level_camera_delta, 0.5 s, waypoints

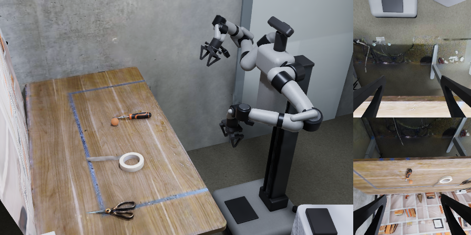R 154 946 1923, -51 83 -22, 35 -4 -94, 89. L 259 1160 1502, -1 100 -1, 34 -1 -94, 89. Base. Camera 1247, 0 56 83, 100 0 0

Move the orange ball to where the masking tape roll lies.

R500500500500500500499 B523507500
